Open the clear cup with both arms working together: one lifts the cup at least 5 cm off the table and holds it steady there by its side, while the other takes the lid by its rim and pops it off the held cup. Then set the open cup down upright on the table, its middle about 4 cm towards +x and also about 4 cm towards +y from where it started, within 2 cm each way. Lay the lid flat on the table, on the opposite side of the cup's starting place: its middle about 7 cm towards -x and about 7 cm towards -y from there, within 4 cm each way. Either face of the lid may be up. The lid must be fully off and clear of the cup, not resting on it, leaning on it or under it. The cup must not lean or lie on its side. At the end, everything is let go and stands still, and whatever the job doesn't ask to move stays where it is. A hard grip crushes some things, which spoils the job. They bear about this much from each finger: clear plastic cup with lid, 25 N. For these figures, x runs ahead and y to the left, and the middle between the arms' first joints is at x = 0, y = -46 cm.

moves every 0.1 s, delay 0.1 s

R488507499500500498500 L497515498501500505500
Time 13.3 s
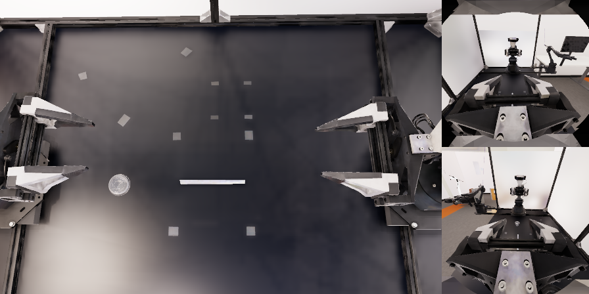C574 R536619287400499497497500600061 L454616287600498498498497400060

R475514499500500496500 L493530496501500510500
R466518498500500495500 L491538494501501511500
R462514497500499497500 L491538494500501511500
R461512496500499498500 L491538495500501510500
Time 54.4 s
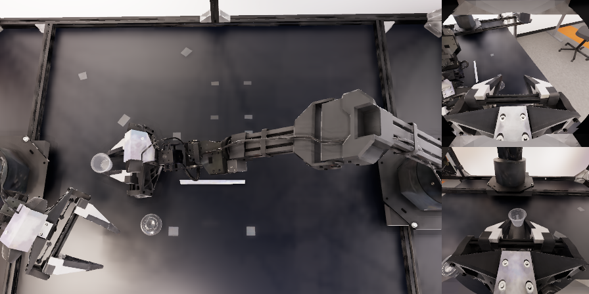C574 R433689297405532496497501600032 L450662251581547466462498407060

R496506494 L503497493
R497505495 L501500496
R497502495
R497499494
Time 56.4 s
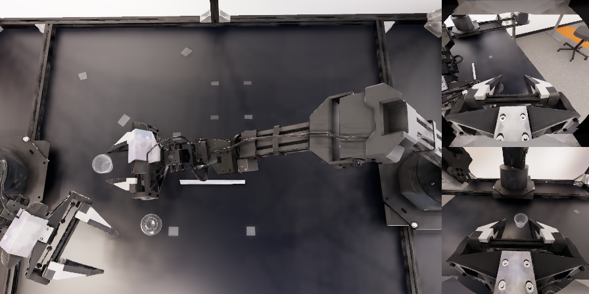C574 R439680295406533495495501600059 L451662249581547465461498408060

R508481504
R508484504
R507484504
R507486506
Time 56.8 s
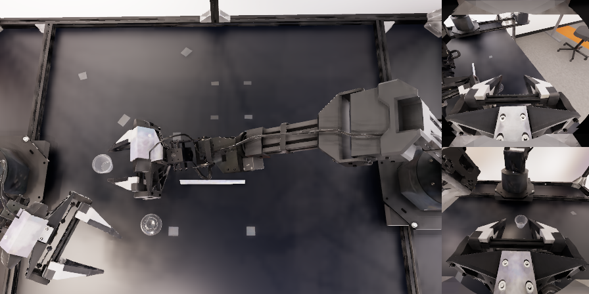C574 R440676295406533495495501600059 L451662249581547465461498408060

R507487505
R506487505
R505491505
R503492505
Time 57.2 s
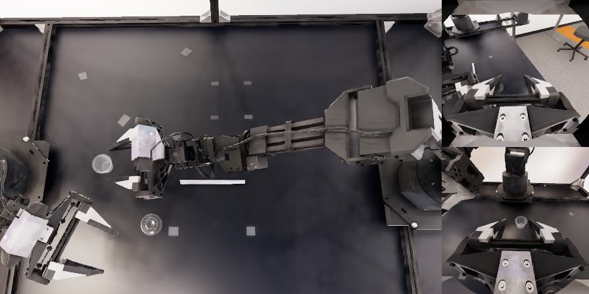C574 R441674295406533494495501600059 L451662249581547465461498408060

R503494505
R503494506
R503493506
R503494505
R502495506
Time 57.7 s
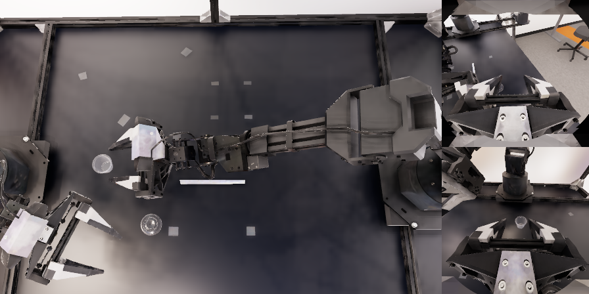C574 R442673295406533495495501600059 L451662249581547465461498408060

R502497505
R501500503
hold
hold
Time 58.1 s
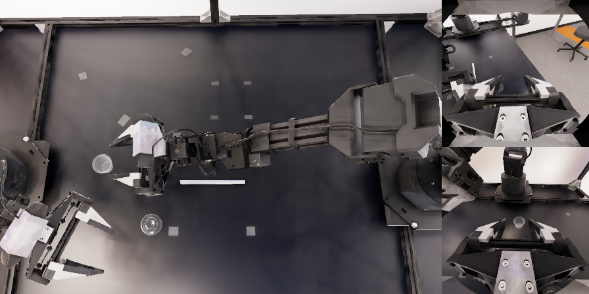C574 R442673296406533495495501600059 L451662249581547465461498408060

hold
hold
hold
hold
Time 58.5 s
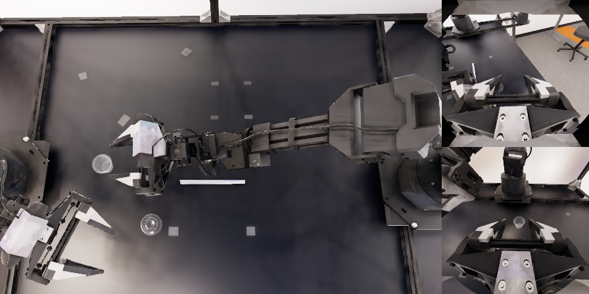C574 R442673296406533495496501600059 L451662249581547465461498408060

hold
hold
hold
hold
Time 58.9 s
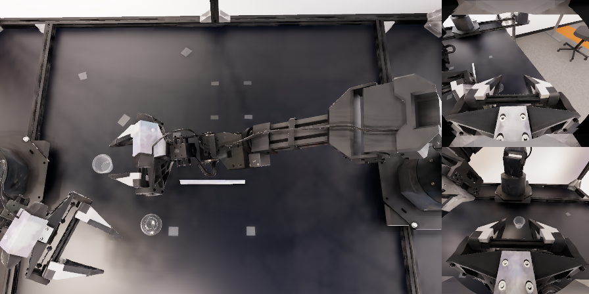C574 R442673296406533495496501600059 L451662249581547465461498408060

hold
hold
hold
hold
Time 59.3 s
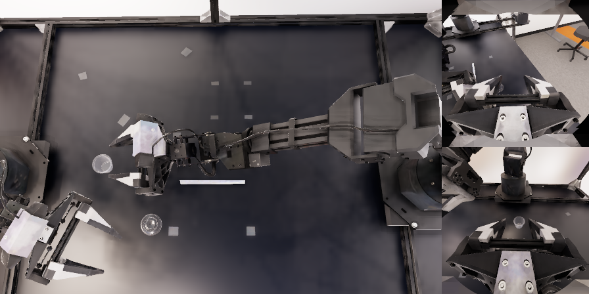C574 R442673296406532495496501600059 L451662249581547465461498408060

done
